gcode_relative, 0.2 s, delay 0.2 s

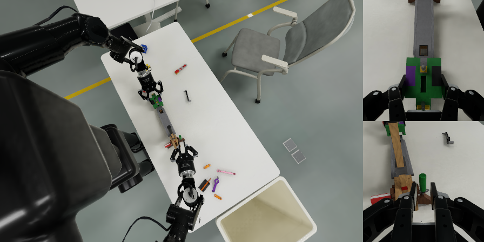R 308 -88 98, 25 82 -51, 96 -26 5, 23. L 292 207 51, -1 -65 -76, -100 2 0, 59. Camera 280 -142 846, 11 21 -97, 89 -46 0

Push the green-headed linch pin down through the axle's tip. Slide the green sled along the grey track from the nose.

T1 G91 G1 X-3.7 Y-2.4 Z13.5 A-1.3 B0.9 C2.5 S54.2
T2 G91 G1 X0.0 Y0.0 Z0.0 A0.0 B0.0 C0.0 S45.5
